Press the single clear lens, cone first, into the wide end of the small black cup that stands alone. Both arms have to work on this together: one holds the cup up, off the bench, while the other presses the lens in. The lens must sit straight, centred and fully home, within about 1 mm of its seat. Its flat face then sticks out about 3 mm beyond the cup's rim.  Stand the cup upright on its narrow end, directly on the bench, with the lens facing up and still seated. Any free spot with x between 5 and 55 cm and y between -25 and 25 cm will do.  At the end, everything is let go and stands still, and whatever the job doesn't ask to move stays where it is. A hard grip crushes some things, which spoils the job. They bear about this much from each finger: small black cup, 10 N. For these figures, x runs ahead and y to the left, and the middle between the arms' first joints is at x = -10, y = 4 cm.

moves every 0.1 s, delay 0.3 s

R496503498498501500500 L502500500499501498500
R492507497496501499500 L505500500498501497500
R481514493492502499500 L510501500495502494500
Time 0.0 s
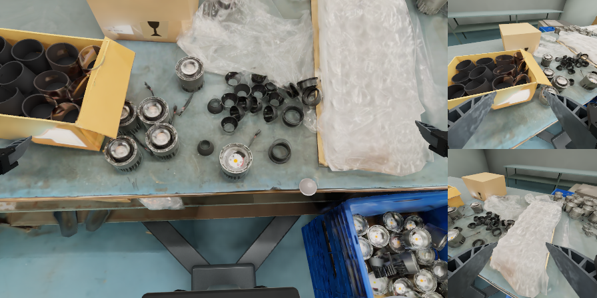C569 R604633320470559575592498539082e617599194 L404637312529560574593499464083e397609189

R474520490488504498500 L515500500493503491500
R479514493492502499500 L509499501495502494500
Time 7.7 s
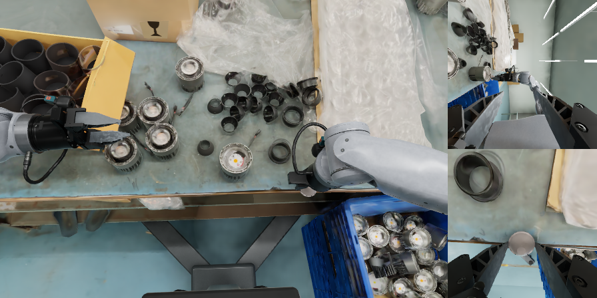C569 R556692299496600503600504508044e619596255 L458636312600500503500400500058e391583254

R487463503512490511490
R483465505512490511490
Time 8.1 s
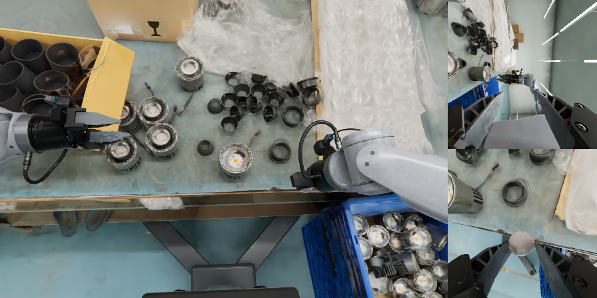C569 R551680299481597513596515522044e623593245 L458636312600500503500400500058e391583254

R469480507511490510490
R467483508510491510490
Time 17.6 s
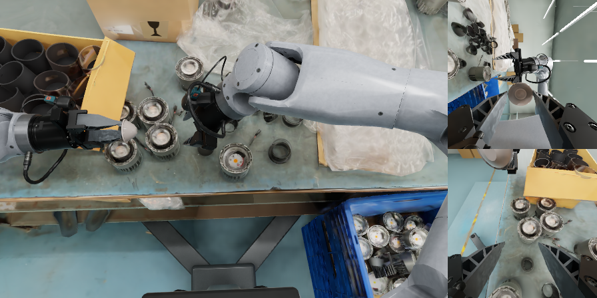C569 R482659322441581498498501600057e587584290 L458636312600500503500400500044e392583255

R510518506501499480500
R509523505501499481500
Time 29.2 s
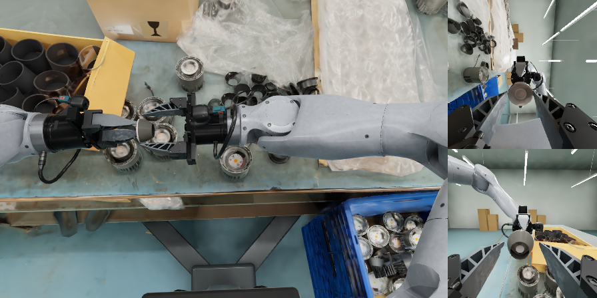C569 R464636313400500497497500600059e589595289 L465636312600500503500400500044e393582256

R507500500
R517500501 L499501500
R525501500
R534501502 L500504499500500504490
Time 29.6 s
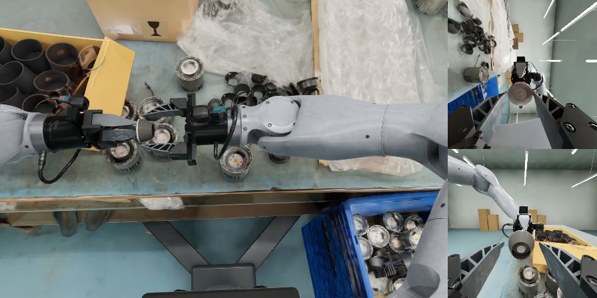C569 R465636312400500496496500600059e590595289 L465636312600500503500400500044e393582256

R538501502 L501507499500500508490
R531501503 L501504499500500506490
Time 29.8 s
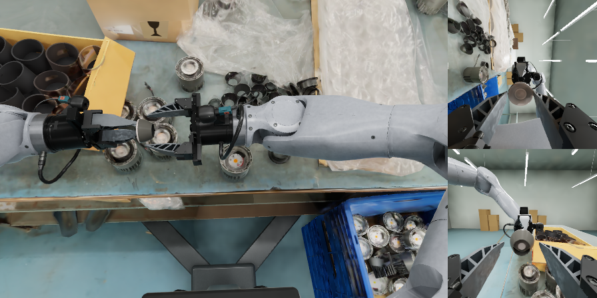C569 R470636312400500496496500600059e593594287 L465636312600500503500400500044e393582256

R531501503 L503505499500499507490
R535500501 L504510498500499511490
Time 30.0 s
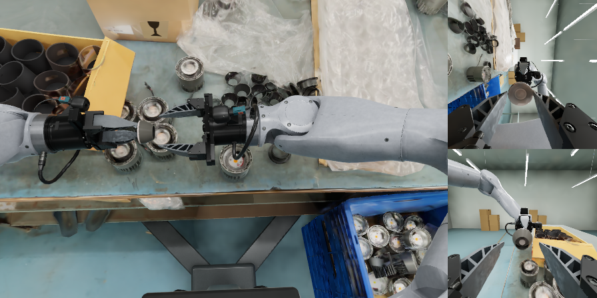C569 R475636312400500496496500600059e596594285 L465638312600504503504400500044e393581256

R537501503 L505508498501500511490e502485498
R537501503 L505509498501500512490e504482501
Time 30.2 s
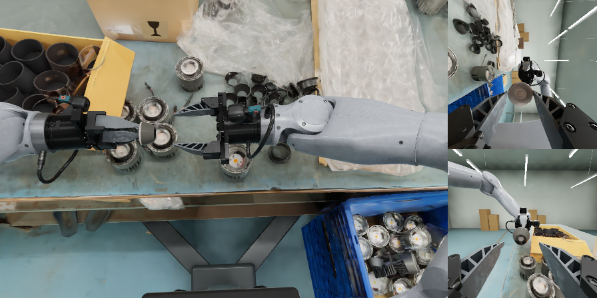C569 R481636312400500496496500600059e600593281 L465639312600509503509400501044e392580255

R538501503 L506512497500501514490
R537501504 L506510498500501512490
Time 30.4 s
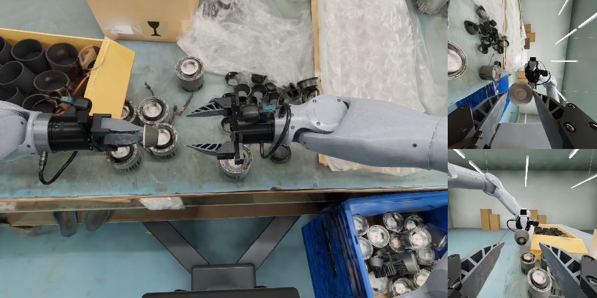C569 R488636312400500495495500600059e604593278 L466641311598517504517402501044e392578254

R537501504 L507511498500500514490
R538501504 L508515497500500517490
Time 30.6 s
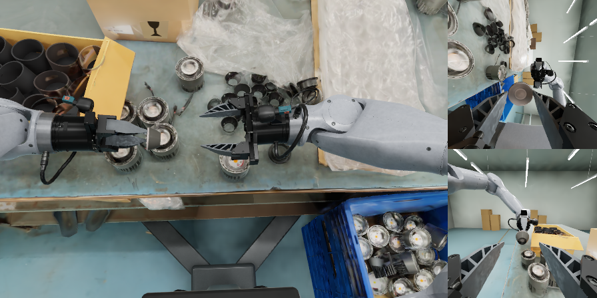C569 R496636312400500495495500600059e608592274 L467645311596529503529404501044e393574254

R526501504 L506507497501501511490
R517501504e507503489 L506509497501501512490e512479507
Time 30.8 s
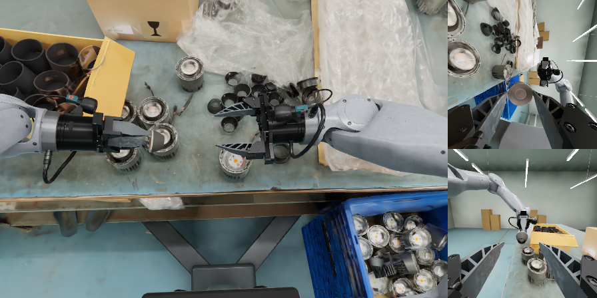C569 R501636312400500495495500600059e610592271 L468647311593536503536407502044e393572254

R514500501 L506516497500500517490e518473510
R510501502 L509517495500501520490
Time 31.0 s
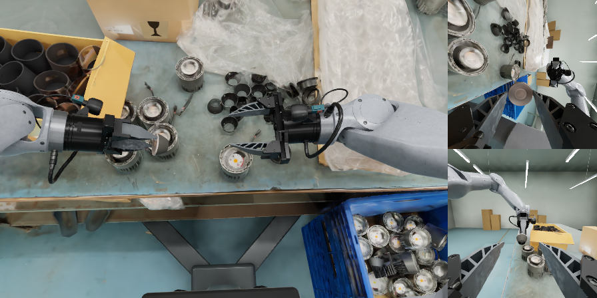C569 R509636313400500496496500600059e613592267 L470650310588547503547412502044e395568254

R505502502 L508517495500501520490
R502501502 L508517495500501519490
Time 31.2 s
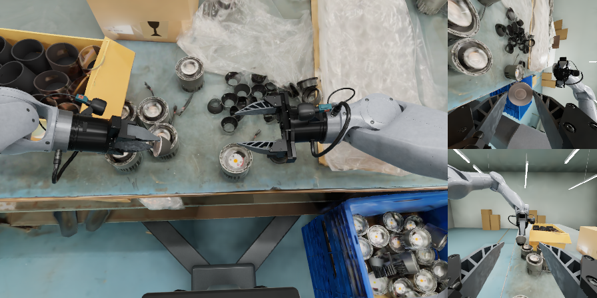C569 R510636313400499496496500600059e614592266 L471652310584554503554416503044e397565255

R502501502 L508517495500501519490
L509517495500502520490
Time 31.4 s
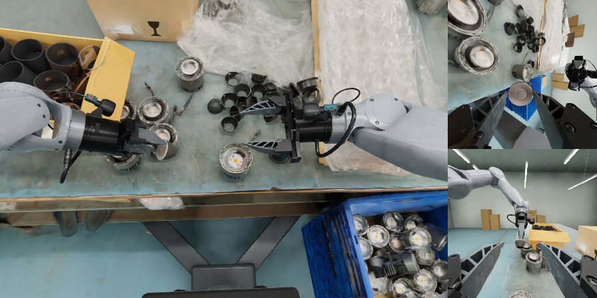C569 R512636313400500496496500600059e614593265 L472656310575566503566425503044e401559258

L509517495500502520490
L509517495500502520490e532487517
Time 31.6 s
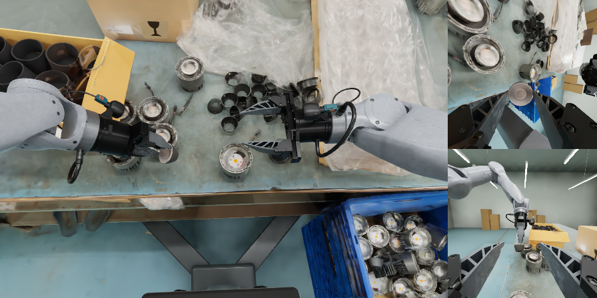C569 R512636314400500496496500600059e614593265 L474660309566575503575434504044e407554261

L508518494500501520490e531492517
L510519494500501518490
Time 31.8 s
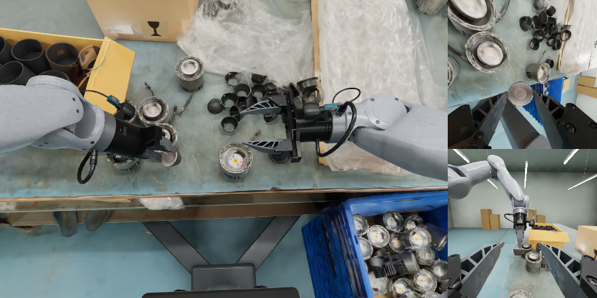C569 R512636314400500496496500600059e614593265 L475664309554584502584446504044e413550265

L509521494499502519490
L506526495499502518490
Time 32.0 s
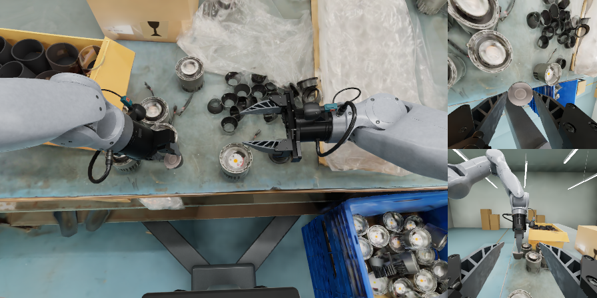C569 R512636314400500496496500600059e614593265 L477668308538592502592462504044e422547269

L511525497500500512490
L507518497499499507490e491534516
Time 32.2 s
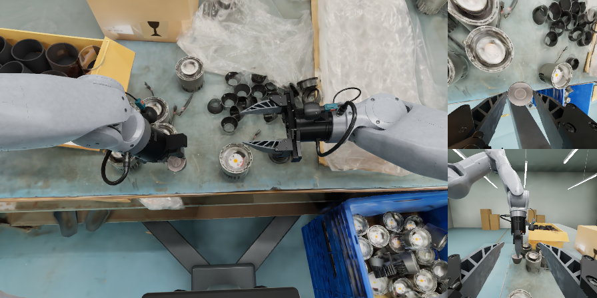C569 R512636314400500496496500600059e614593265 L477671307527596501596473503044e425548272

L505515497499500505490e496527512
L503515500500499505490
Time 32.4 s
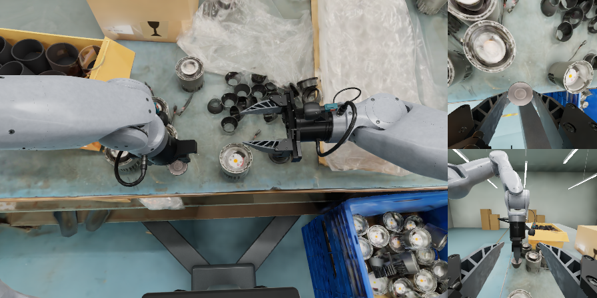C569 R512636314400500497497500600059e614593265 L478676307515599501599485502044e423555277

L502515499500500505490
L501512499500500504490e500520508
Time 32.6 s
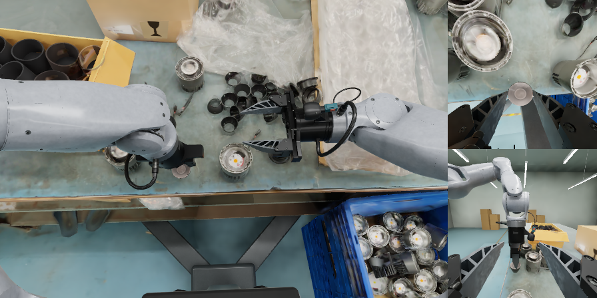C569 R512636314400500497497500600059e614593265 L479679306510600501599490503044e423561280

L500508500499500503490e492522504
L502507499
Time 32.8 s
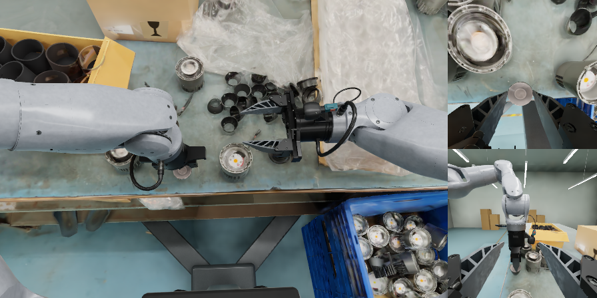C569 R512636314400500497497500600059e614593265 L480682307506600501600494503044e423564282

L501506500500499501490
L500506500
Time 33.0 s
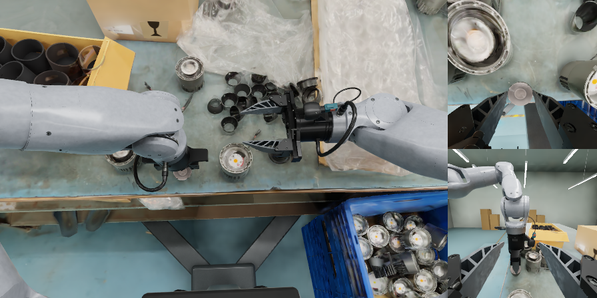C569 R512636314400500497497500600059e614593265 L480684306503600501600497502044e423567283

L500506500500500502490e498513503
L500506500e496514502
